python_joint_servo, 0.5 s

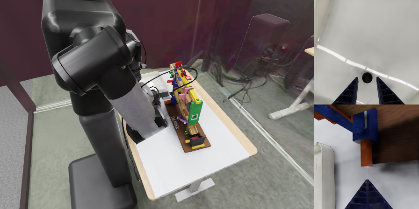R joints -30 -15 80 -88 19 54 28, 287 89 37, 61 34 -71, -11 -86 -51, 0. L joints -31 71 -74 -108 51 50 2, 192 310 27, 0 0 -100, 50 -87 0, 31. Camera -19 -605 821, 26 64 -72, 92 -38 0
right.servo_j([-0.530, -0.264, 1.398, -1.537, 0.332, 0.950, 0.490])
right.gripper.move(0.000)
left.servo_j([-0.538, 1.246, -1.296, -1.882, 0.885, 0.869, 0.039])
left.gripper.move(0.031)

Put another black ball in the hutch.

left.servo_j([-0.536, 1.234, -1.299, -1.866, 0.880, 0.866, 0.043])
left.gripper.move(0.028)
